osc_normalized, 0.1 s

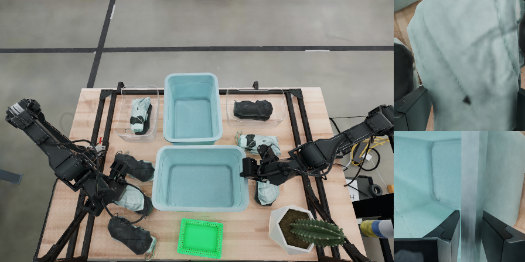R -88 -149 174, 3 68 -73, -1 -73 -68, 16. L -136 296 133, -11 -25 -96, -89 46 -1, 60. Camera -260 7 934, 41 1 -91, 0 -100 -1

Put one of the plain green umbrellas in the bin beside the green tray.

[0.000, 0.000, 0.000, 0.000, 0.000, 0.000, 1.00, 0.003, -0.005, 0.036, -0.008, 0.000, -0.014, 0.52]
